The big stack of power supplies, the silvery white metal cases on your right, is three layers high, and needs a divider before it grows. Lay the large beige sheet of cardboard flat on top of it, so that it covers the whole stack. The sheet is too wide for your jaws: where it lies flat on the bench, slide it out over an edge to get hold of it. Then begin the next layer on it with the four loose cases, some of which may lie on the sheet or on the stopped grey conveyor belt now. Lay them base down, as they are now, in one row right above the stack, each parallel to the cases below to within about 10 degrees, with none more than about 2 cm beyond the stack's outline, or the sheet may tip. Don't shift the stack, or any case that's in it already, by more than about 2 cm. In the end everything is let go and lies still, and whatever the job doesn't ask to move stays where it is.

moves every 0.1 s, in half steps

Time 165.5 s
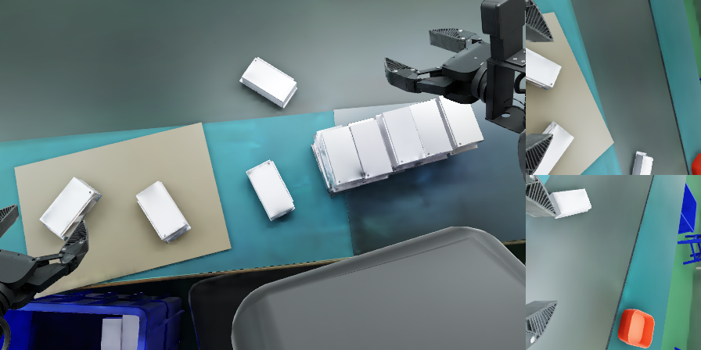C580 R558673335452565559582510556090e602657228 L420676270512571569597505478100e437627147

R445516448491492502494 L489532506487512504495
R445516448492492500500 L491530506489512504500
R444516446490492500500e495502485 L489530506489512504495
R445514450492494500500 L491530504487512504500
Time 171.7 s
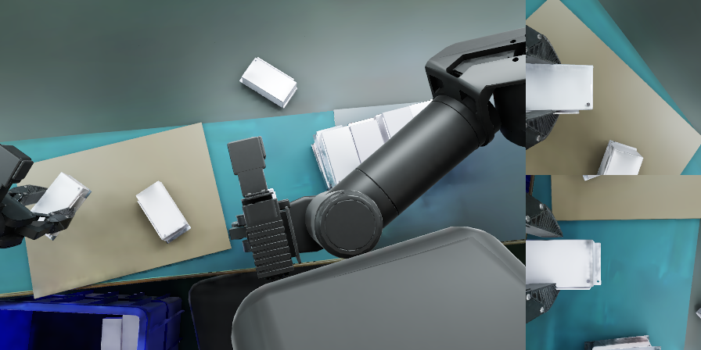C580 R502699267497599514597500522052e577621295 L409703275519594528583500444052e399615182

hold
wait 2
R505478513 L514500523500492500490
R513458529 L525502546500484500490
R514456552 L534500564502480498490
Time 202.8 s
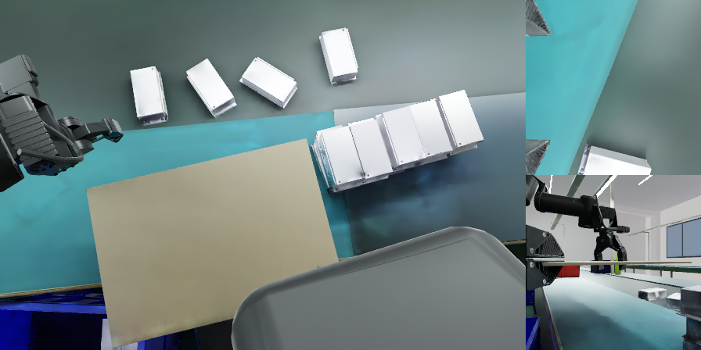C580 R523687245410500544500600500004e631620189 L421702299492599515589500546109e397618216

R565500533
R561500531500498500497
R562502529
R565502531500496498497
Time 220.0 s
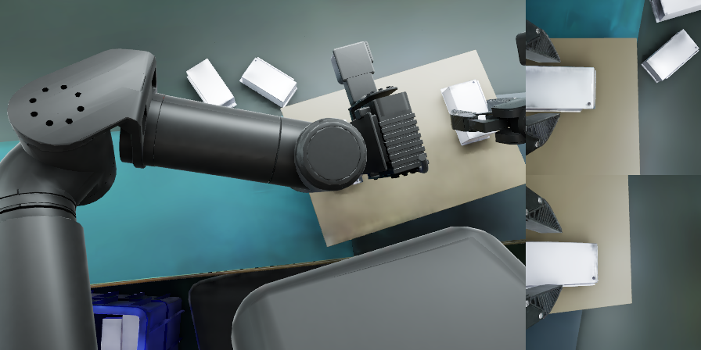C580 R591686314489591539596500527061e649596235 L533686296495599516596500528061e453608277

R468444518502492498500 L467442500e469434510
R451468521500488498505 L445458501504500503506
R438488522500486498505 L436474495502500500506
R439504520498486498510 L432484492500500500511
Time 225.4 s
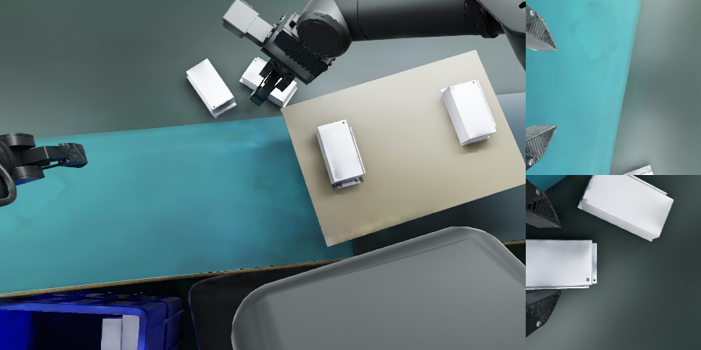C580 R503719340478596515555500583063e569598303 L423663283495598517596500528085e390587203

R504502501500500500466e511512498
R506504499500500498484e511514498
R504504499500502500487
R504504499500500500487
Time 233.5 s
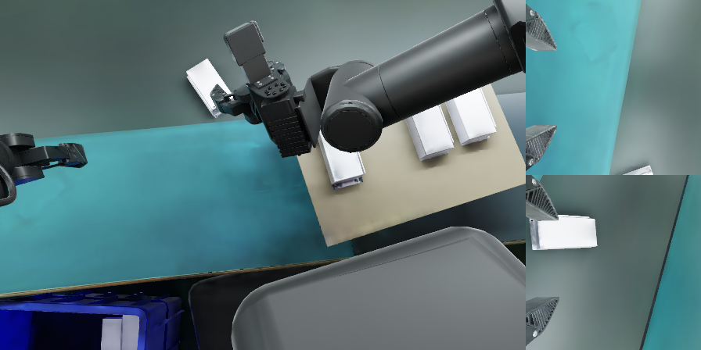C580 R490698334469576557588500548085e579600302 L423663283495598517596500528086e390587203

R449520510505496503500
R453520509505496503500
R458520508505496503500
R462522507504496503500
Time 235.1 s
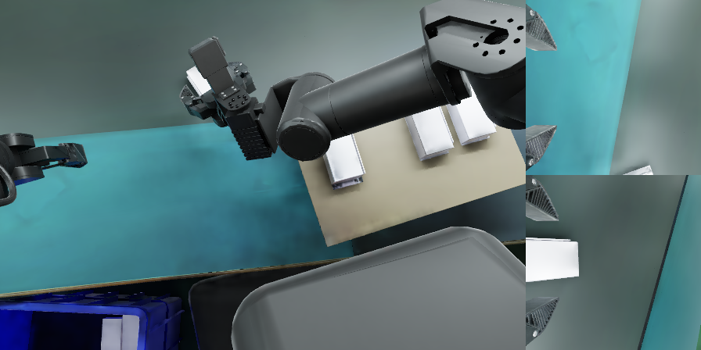C580 R475709339463570561585500552085e568615298 L423663283495598517596500528086e390587203

R495508497
R495504497
R496502497
R496502497
R496502497
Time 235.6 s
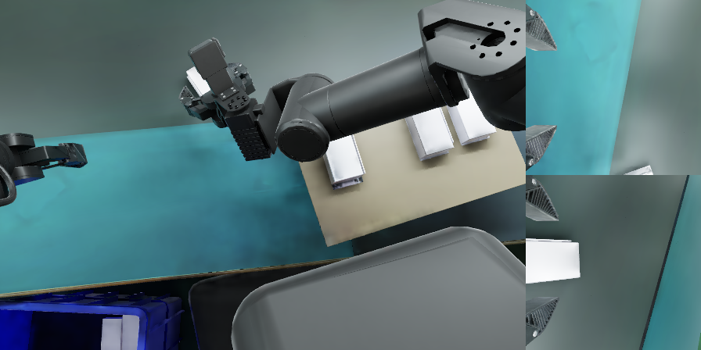C580 R474709339463570561585500552085e567616297 L423663283495598517596500528086e390587203

hold
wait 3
R498518498500496500500
R498538498500492500500
R505548497498496498495
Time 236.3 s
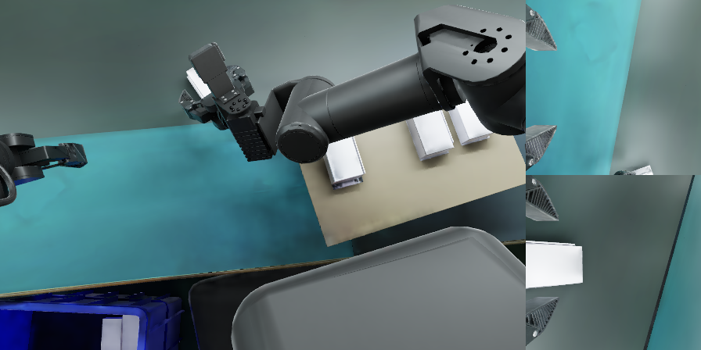C580 R473713339460570559584501555085e567617297 L423663283495598517596500528086e390587203

R505546497500500498495
R501526496500500500460e503528486
R503514495498500498460e510520490
R505502503498502500465
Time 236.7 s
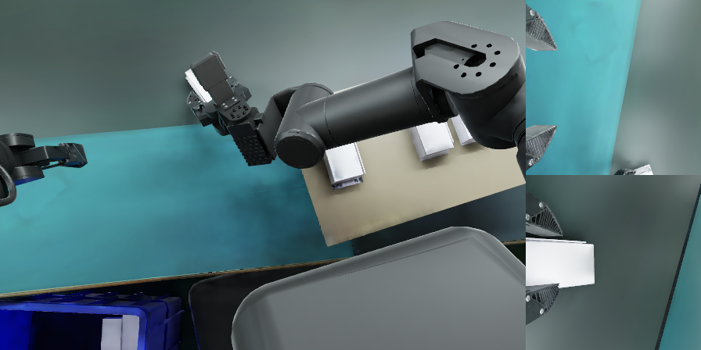C580 R473718338461571559583500555053e566622294 L423663283495598517596500528086e390587203

R503500505500502500483
R504500503500500500487
R502500502500500500487
R504466501500500500487
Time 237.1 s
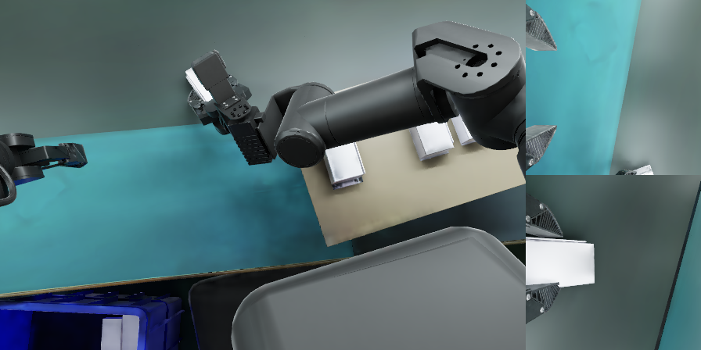C580 R474718338461571559583500555052e567622294 L423663283495598517596500528086e390587203

R506432499e533474517
R508396502e546456524
R513384498
R515378497
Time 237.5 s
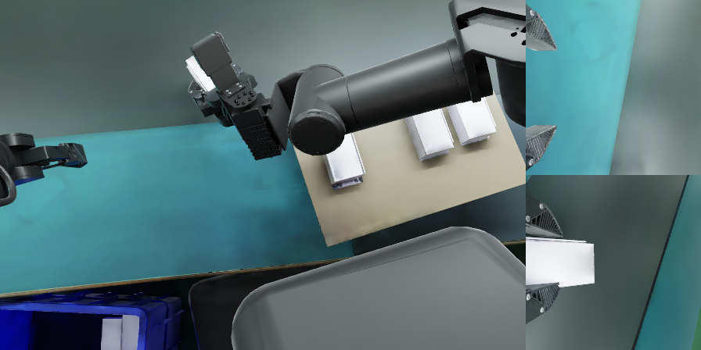C580 R477699336462571559584500555052e576613299 L423663283495598517596500528086e390587203

R517376495
R515394497
R511414498
R506454499
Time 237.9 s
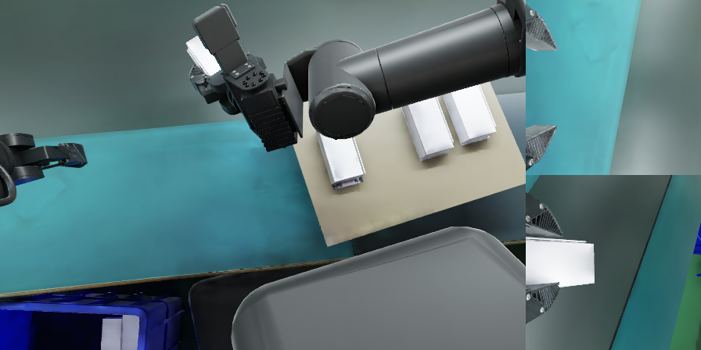C580 R480682335461571559583500555052e583604301 L423663283495598517596500528086e390587203

R502480502
hold
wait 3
R524496491500504500490
R547494481500506500490
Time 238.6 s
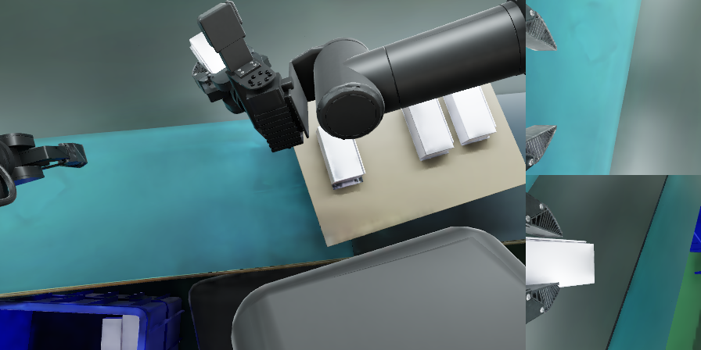C580 R483679334462570560584500554052e586603301 L423663283495598517596500528086e390587203

R558498473500506500490
R564502468500506500490
R564502468498506500490
R566500468498506500490
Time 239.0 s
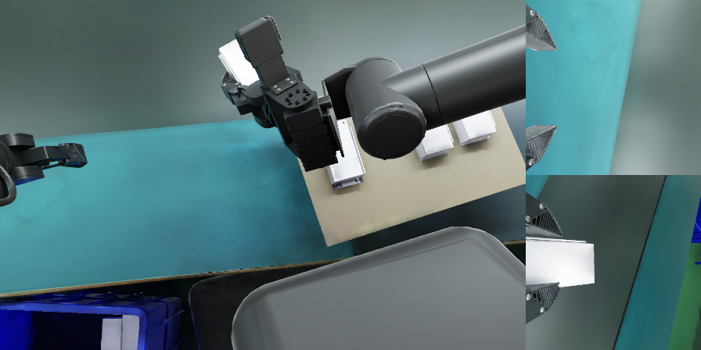C580 R496678329465570562587500550052e597603298 L423663283495598517596500528086e390587203

R565498470500506500490
R566500468498508500490
R564500468498508500490
R564500468498506500490
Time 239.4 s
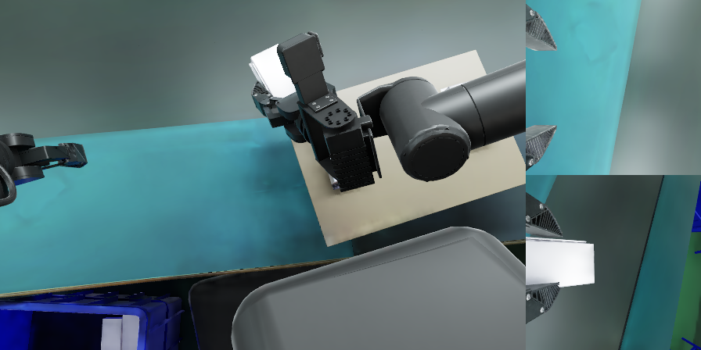C580 R508676323468570564589500545052e607602294 L423663283495598517596500528086e390587203

R564502468498506500490
R566500468498508500490e548490475
R566500468498508500490e546488473
R565496470500506498490
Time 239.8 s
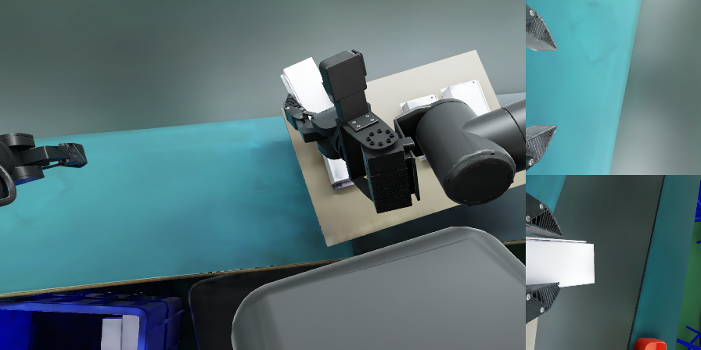C580 R521676318471570565591500540052e617601289 L423663283495598517596500528086e390587203

R565498470500506498490
R563498470498506500490
R566500468498508500490
R564498468498508500490
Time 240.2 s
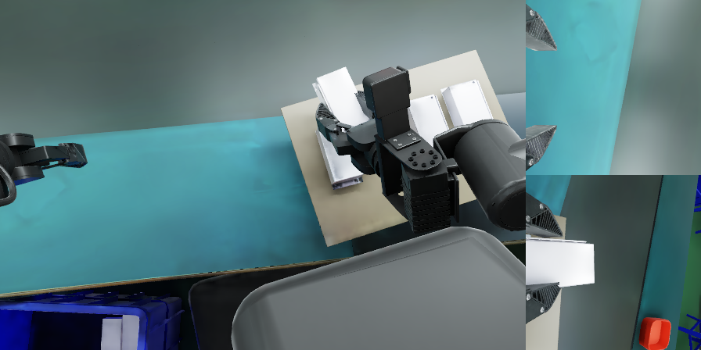C580 R532674313474570567593500537052e627600281 L423663283495598517596500528086e390587203

R566502466498508500490
R566502468498508500490
R564516468498508500490
R559524469498506500490
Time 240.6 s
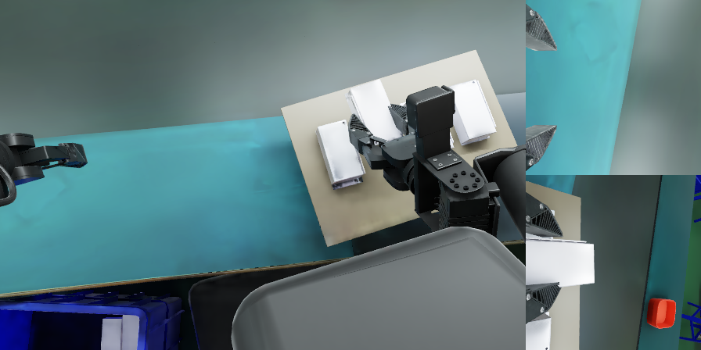C580 R545674308477569568595500531052e637598269 L423663283495598517596500528086e390587203

R546548473496506499490
R535562480498508500490
R520562484
R511556486
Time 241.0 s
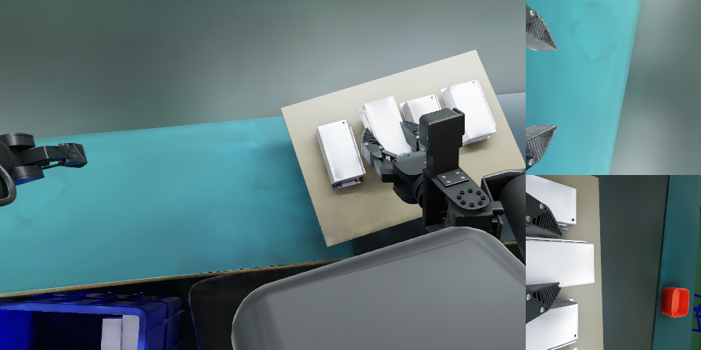C580 R552684305481570569596500527052e639601265 L423663283495598517596500528086e390587203

R506546491
R504542493
R502526492498500500514e489508516
R499512494498500500510
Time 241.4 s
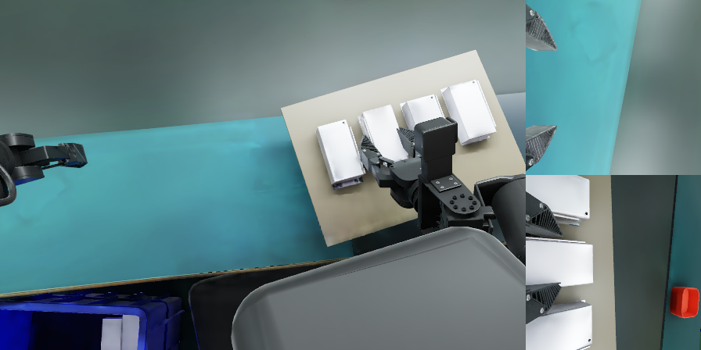C580 R553690304481570568596500527057e637604268 L423663283495598517596500528086e390587203

R498504500500498500507
hold
hold
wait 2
R502476498
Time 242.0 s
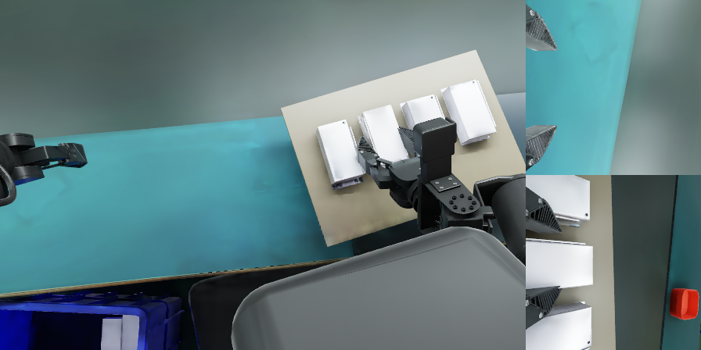C580 R553690304480570568596500527061e637603267 L423663283495598517596500528086e390587203

R502448498
R508420500
R518406502
R532402502502502502518
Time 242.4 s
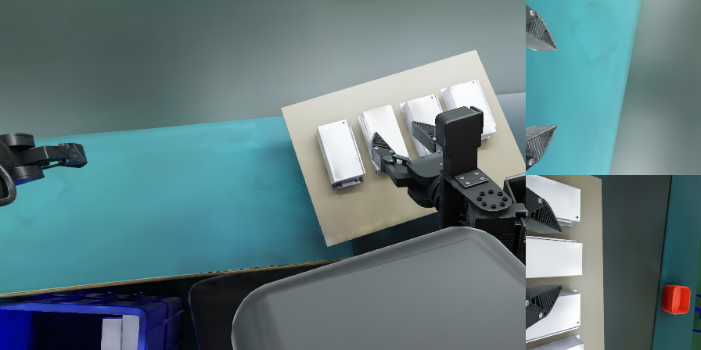C580 R557676302481572567596500528063e645595254 L423663283495598517596500528086e390587203

R540404502504502503518
R538422504504504501521
R531438506504502501512
R515462505504500501507e503496435
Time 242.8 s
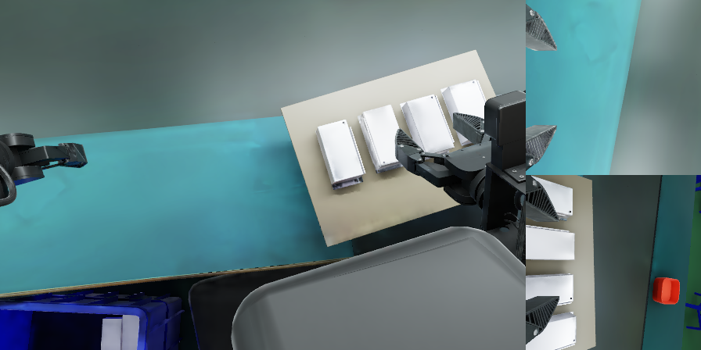C580 R563664301481572567596500528085e650590230 L423663283495598517596500528086e390587203

R509482508
R498494502
hold
hold
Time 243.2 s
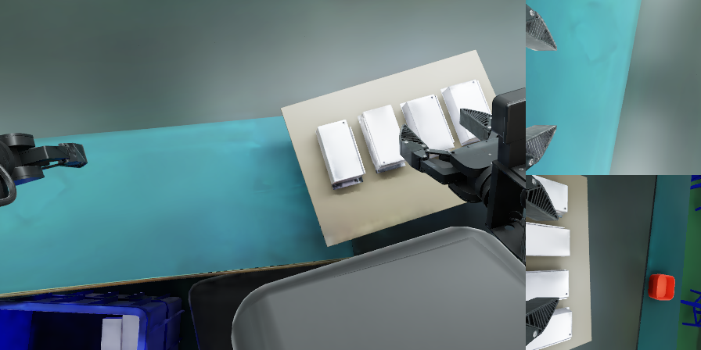C580 R564662302481571568596500527086e650591228 L423663283495598517596500528086e390587203

hold
hold
hold
hold
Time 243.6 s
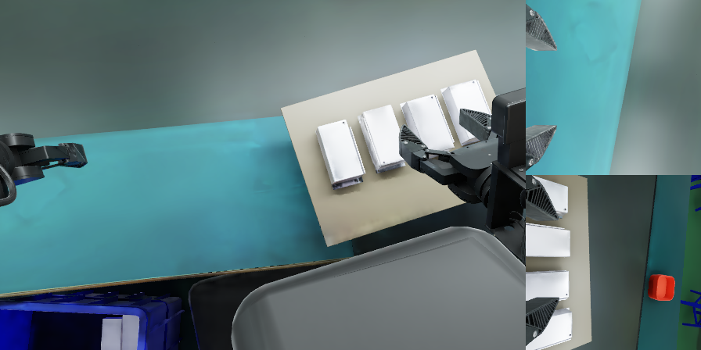C580 R564662302481571568596500527086e650591228 L423663283495598517596500528086e390587203

hold
hold
hold
hold
